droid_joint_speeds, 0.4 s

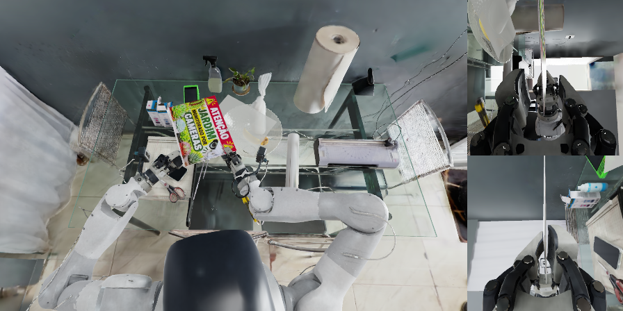R joints -154 57 141 -124 98 -28 -50, 497 7 276, 87 50 -2, -1 -1 -100, 2. L joints 92 -33 -87 -122 -60 12 -16, 466 187 278, 73 -69 -1, 1 -1 100, 37. Camera 77 -32 1069, 45 1 -90, 3 -100 0

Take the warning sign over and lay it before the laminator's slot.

[0.00, 0.00, 0.00, 0.00, 0.00, 0.00, 0.00, 1.00, 0.45, 0.08, -0.51, -0.13, -0.13, 0.00, -0.12, 0.70]
